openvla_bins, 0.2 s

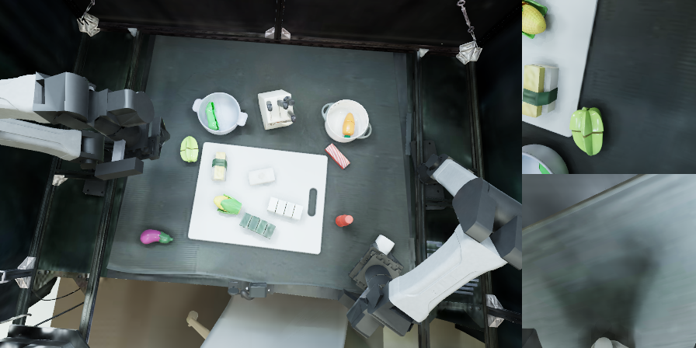R 322 200 789, 21 -9 97, -82 -57 12, 38. L -258 -91 729, 26 35 90, -96 15 22, 57. Camera 827, 1 -21 -98

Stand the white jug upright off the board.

121 137 110 102 117 130 75 128 128 128 128 128 128 196
